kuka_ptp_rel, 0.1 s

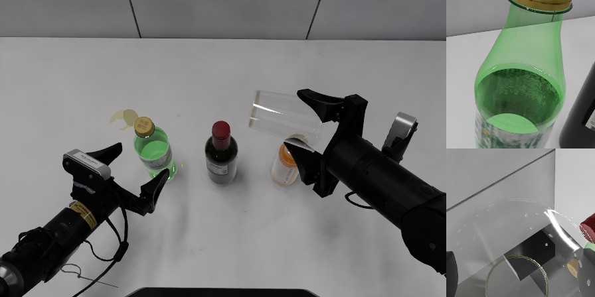R joints 29 72 -58 27 18 86, 329 -92 339, 73 56 -40, -55 13 -82, 71. L joints -15 83 -20 28 -40 -24, 323 162 163, 78 -50 -37, -49 -86 15, 99. Camera 92 10 858, 35 1 -94, 2 -100 0

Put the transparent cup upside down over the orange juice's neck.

R: GRIP(67.0)
L: PTP_REL {A1 -3.13, A2 -3.35, A3 -0.85, A4 -3.54, A5 5.41, A6 -2.74}
L: GRIP(98.8)
